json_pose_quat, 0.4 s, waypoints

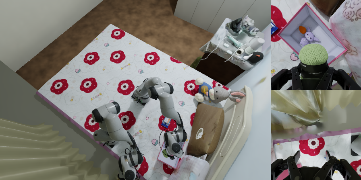R 348 -410 275, 0 -1 -100, -99 14 0, 82. L 540 -83 228, 8 -5 -100, 83 -55 9, 69. Camera 296 -279 1729, -24 32 -91, 80 60 0
{"right": {"position": [0.348, -0.410, 0.275], "rotation": [0.001, 0.657, -0.753, 0.004], "gripper": 0.082}, "left": {"position": [0.540, -0.083, 0.228], "rotation": [0.041, 0.879, 0.474, 0.022], "gripper": 0.069}}

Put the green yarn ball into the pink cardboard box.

{"left": {"position": [0.562, -0.091, 0.187], "rotation": [0.027, 0.884, 0.467, 0.027], "gripper": 0.028}}
